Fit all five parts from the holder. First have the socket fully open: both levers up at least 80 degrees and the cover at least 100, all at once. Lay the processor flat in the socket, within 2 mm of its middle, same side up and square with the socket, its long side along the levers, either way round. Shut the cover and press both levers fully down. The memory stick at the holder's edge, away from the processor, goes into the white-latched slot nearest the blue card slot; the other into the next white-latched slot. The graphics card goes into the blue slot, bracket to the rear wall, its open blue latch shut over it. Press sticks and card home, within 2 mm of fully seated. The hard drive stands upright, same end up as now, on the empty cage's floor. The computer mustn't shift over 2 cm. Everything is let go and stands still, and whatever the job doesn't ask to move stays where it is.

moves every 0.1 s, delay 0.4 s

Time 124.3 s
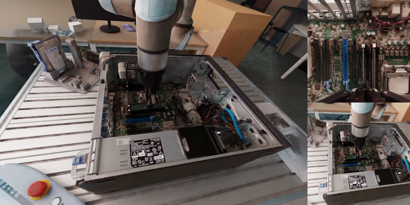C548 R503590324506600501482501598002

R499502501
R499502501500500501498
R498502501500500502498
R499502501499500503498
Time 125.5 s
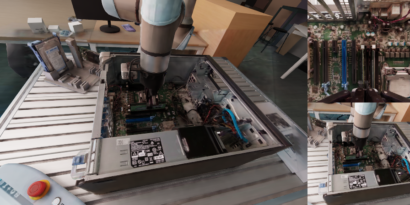C548 R503591324502600499482501598002

R500502500
R500502500500500502498
hold
R500502500
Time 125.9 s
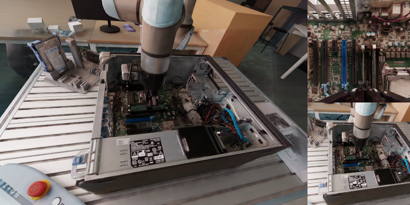C548 R503592324501600499481501598002

R501502500
R501503500
R501503500
R500502500
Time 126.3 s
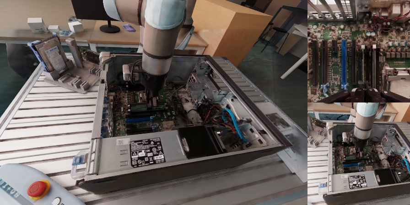C548 R503592324499600499481501598002

hold
hold
hold
hold
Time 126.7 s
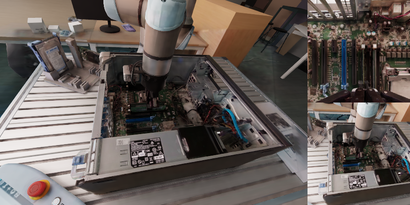C548 R503593324499600499481501598002

hold
R500500500500500500514
R500500501500500500508
R500500501500500500508
R500500500
R500494499
R500490499
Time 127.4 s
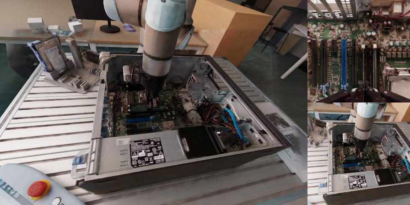C548 R503593324499600499481501598008

R500486500
R500486500
R500487500500500500534
R500490500500500500534
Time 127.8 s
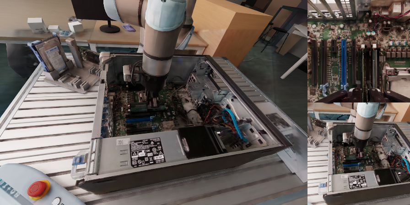C548 R503593324499600499481500598010

R500491500500500500533
R500491500500500500520
R500494500500500500507
R500498500
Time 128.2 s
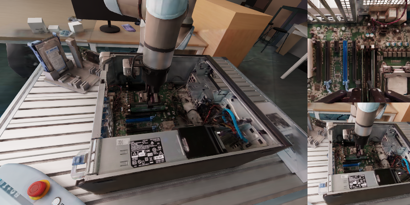C548 R503588324499600499481500598025

R500500500
hold
R496495499
R483483499500502500500
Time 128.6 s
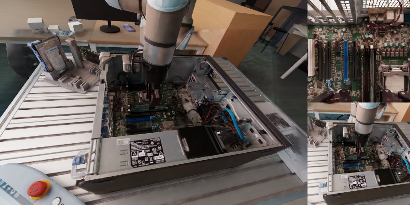C548 R503586324499600500481500598045

R465465500499504500500
R448448505499506500500
R438435514499506501500
R434427524499507501500
R438423535498508501500
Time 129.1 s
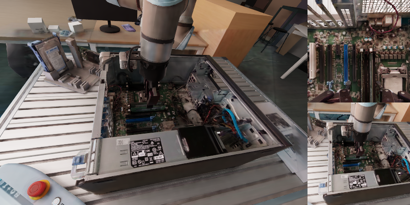C548 R499582324499600500483500599045

R446423543498508501500
R458428548499507501500
R470439546500506501500
R481454539500505501500
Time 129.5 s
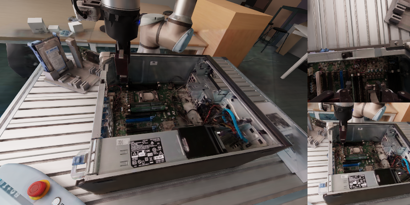C548 R475555332498600498492502600045

R491471525500503501500
R497487512
R499496503
hold
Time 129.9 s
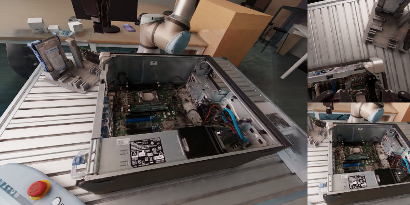C548 R463534346497600497500503600045

hold
hold
hold
R496504502
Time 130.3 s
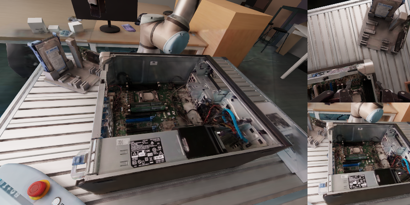C548 R461529351497600497502503600045

R484514507499502500500
R469529516499505500500
R455542528499507500500
R448552539499508500500
R447559550498509500500
R452563559498511501500
R460564564499511501500
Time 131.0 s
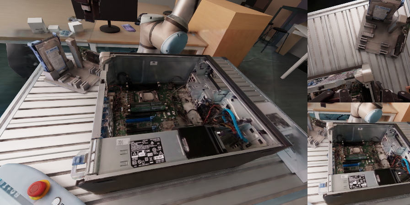C548 R452537356496600497507504600045

R470560565499510501500
R480555560499509501500
R489546552499508501500
R495535539500507501500
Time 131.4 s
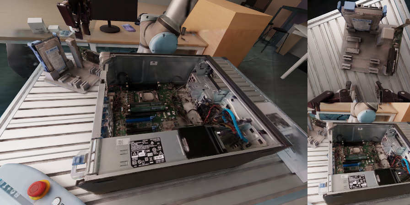C548 R436557373495600495517505598045

R499521524500504501500
R500510510
R500503502
hold
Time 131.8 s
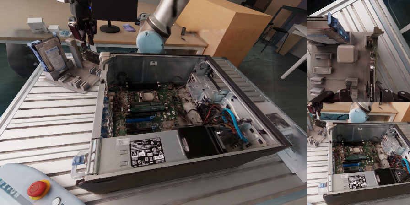C548 R428575394493600495528507596045

hold
hold
hold
R501504500
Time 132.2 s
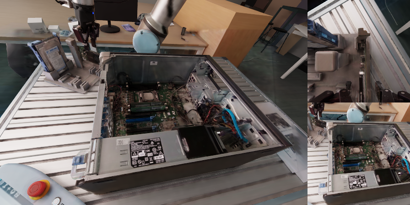C548 R428579399492600495531507595045

R500507500
R500508500
R499507500
R500507500
R500507500
R500506499
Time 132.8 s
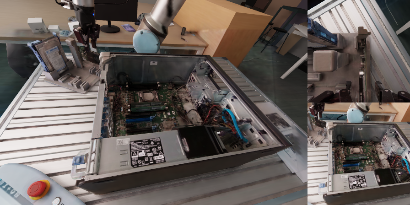C548 R428581399492600495531507595045

R500505499
R500504499
R500504500
R500504500
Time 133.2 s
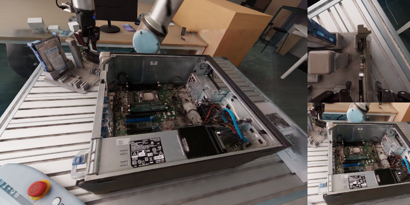C548 R428583399492600495531507595045

R500504500
R500503500
R500503500
R500503500
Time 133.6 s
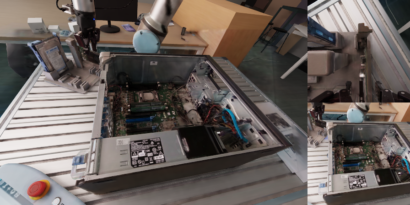C548 R428585399492600495531507595045

R500503500
R500503500
R500503500
R500503500
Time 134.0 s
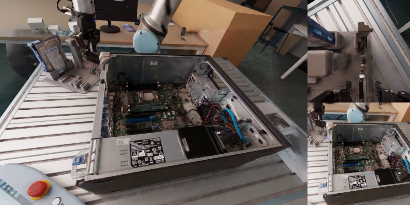C548 R428586399492600495531507595045

R500503500
R500503500
R500502500
R500501500500500500460
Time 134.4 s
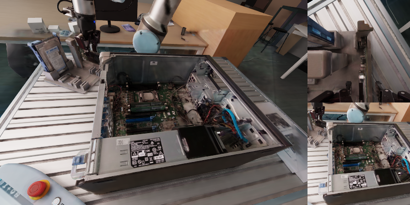C548 R428587399492600495531507595045

R500501500500500500460
R500501500500500500460
R500500500500500500474
R500500500500500500484
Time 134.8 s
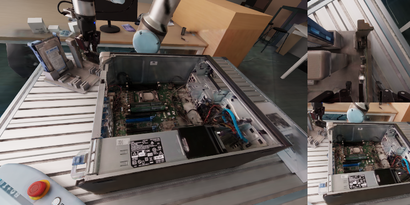C548 R428588399492600495531507595044

R501500500500500500484
R500500500500500500484
hold
hold
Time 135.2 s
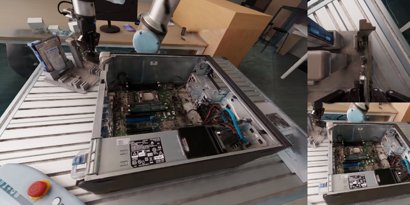C548 R428588399492600495531507595016

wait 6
R501494500
R501488501
R501483501
R500483501
R500483501
R500483501
R501483501
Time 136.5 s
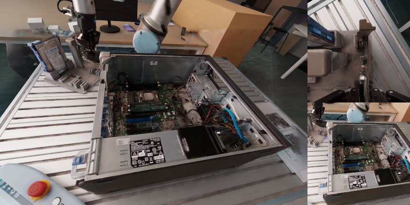C548 R428585399492600495531507595016

R501486501
R500491501
R499497501
hold
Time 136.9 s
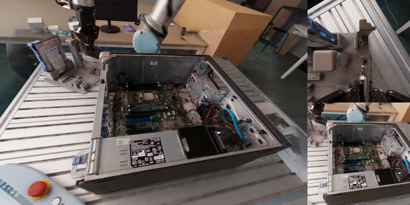C548 R429579399492600495531507595016

hold
hold
hold
R500495499
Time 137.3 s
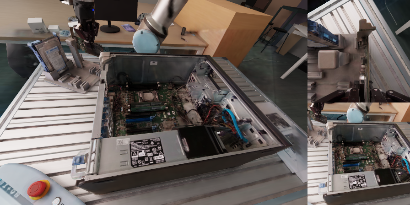C548 R429577399492600495531507595016

R502483498
R505467497500498500490
R510452496
R516444495500497500490
R522441494501498500490
R526446494501497500490
R525455495
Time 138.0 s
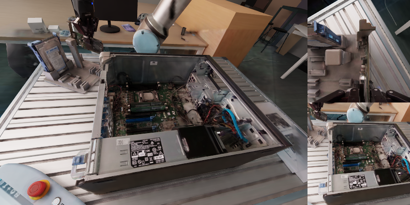C548 R430569398493600495530507595016

R518471497
R508486499
R502497500
hold
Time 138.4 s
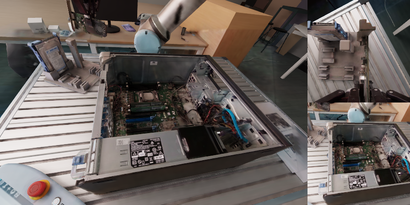C548 R438549396493600496527506596016

hold
hold
R501499498
R501497492500498499490
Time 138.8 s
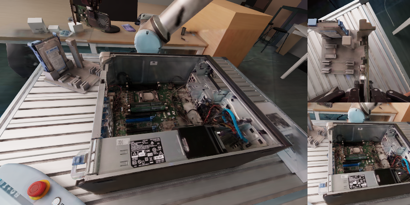C548 R441544396493600496526506596016

R502495483500497499490
R503493474500496498490
R506491466501495498490
R509489458501493498490
R513489451501492498490
R518489445501492498490
R525489439502491498490
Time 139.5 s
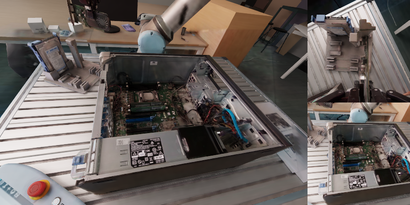C548 R442542388495600496522505597016

R533490436502491499490
R540492434502490499490
R548493435502491499490
R555495436503490499490
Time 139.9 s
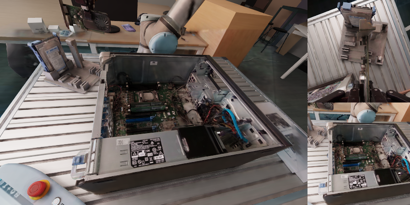C548 R448538368498600497512503599016

R561496441503491500490
R565499446503491500490
R567500454502492501490
R565501461502493501490
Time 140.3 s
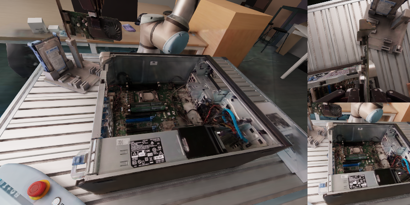C548 R462535347499600499501501600016

R560501470501494501490
R551502477501495501490
R540502485501496501490
R524501491
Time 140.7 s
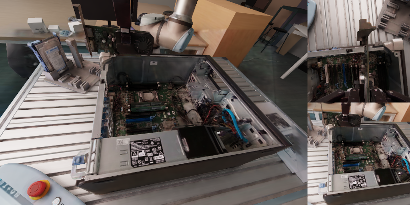C548 R486535328499600502490497599016

R511500496
R502500499
hold
hold
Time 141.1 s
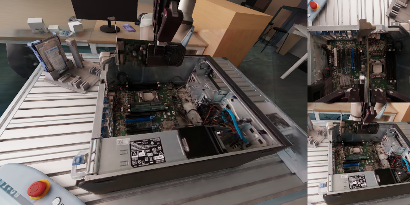C548 R504535320497600504483496599016

hold
R499506497
R497523491
R494546483
R492567480
R491578482
R493580488
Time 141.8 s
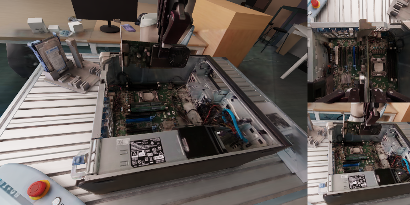C548 R504538318497600504483496599016

R494574494
R497560499
R498540501
R500518501
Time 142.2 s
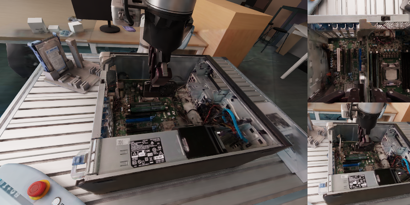C548 R502560312497600504483496599016

R500505501
hold
hold
hold
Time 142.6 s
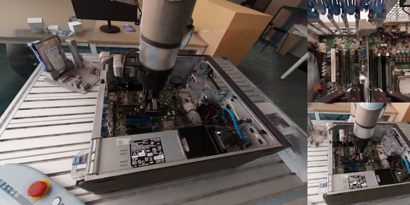C548 R500580311497600504483496599016

hold
R497503500501499501490
R494505499502499503490
R492507499503499504490
R493505498502500503490
R493504498
R494503497500500502490
R494502498
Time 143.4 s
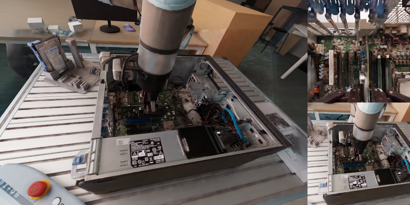C548 R499581311495600506483494598016

R495501498499500501490
R495501499
R497502500
hold
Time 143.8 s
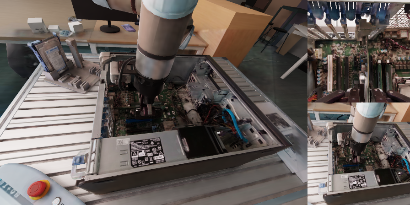C548 R496583311492599507483492598016

R500502500
hold
R500502500
R499502500
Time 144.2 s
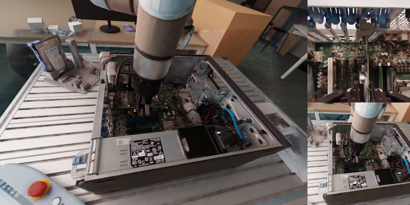C548 R495583311492600506483493598016

R499502501
R499502501
R500502501
R500502500
R501502500
R502502500501500500490
